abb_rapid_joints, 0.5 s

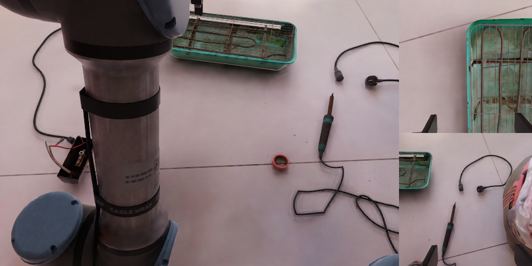R joints -71 -53 -111 -77 81 16, 375 -337 432, 50 1 -86, 1 -100 0, 87. L joints -90 -113 -77 -80 90 -89, 649 145 226, 0 0 -100, 100 -2 0, 88. Camera -126 4 715, 58 11 -81, 19 -98 0
T_ROB_R: MoveAbsJ [-70.9,-52.6,-111.4,-77.1,80.9,15.6], vmax, fine, tool0;
T_ROB_R: g_MoveTo 87.5;
T_ROB_L: MoveAbsJ [-90.1,-112.6,-77.4,-80.0,89.8,-89.5], vmax, fine, tool0;
T_ROB_L: g_MoveTo 87.6;

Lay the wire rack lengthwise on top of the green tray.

Stop;
